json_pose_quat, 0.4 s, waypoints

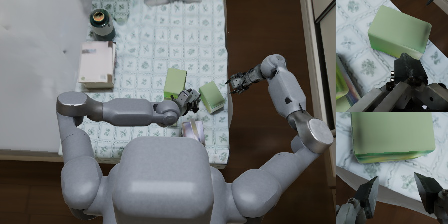R 543 -289 108, 3 42 -91, 83 50 25, 50. L 450 -137 161, 47 -51 -72, -66 -75 10, 0. Camera 19 -7 1353, 29 2 -96, 5 -100 0
{"right": {"position": [0.543, -0.289, 0.108], "rotation": [0.089, -0.462, -0.860, -0.196], "gripper": 0.050}, "left": {"position": [0.450, -0.137, 0.161], "rotation": [0.172, 0.874, -0.311, 0.330], "gripper": 0.000}}

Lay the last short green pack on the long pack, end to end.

{"left": {"position": [0.453, -0.135, 0.109], "rotation": [0.169, 0.881, -0.279, 0.342]}}
